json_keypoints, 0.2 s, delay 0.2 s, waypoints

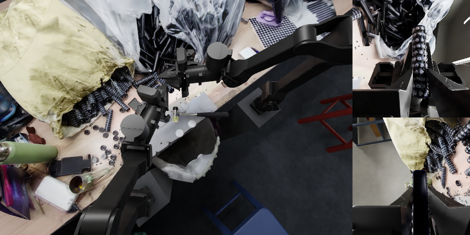R 287 5 165, 54 83 -10, -19 0 -98, 16. L 247 19 169, 52 -85 -8, 19 2 98, 17. Camera 47 123 603, 22 -16 -96, -60 -80 0
{"right": {"points": [221.6, -94.7, 177.2, 290.0, 5.4, 183.0, 283.2, 5.5, 147.3]}, "left": {"points": [184.3, 121.2, 178.1, 250.4, 19.7, 187.0, 243.5, 18.8, 150.7]}}

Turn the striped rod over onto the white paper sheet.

{"right": {"points": [221.7, -94.6, 177.1, 288.6, 5.6, 174.9, 284.8, 5.6, 155.3]}, "left": {"points": [184.5, 121.4, 177.4, 252.7, 20.2, 199.9, 241.5, 18.5, 137.6]}}
